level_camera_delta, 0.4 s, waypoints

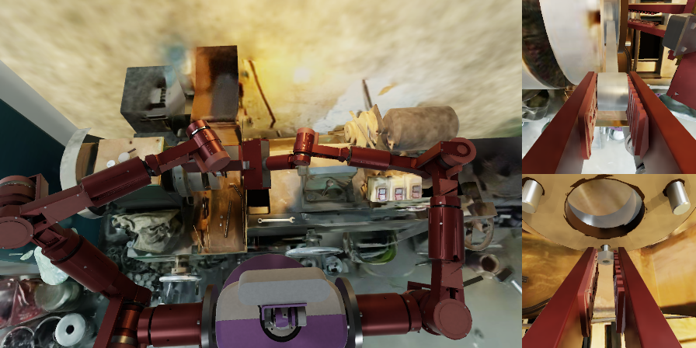R -112 944 414, -75 63 21, -4 -35 93, 9. L -141 831 348, 0 100 9, 100 0 5, 16. Camera 1105, -1 92 38, 100 1 0

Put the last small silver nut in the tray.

R502500502532499501491 L500500500500500500484
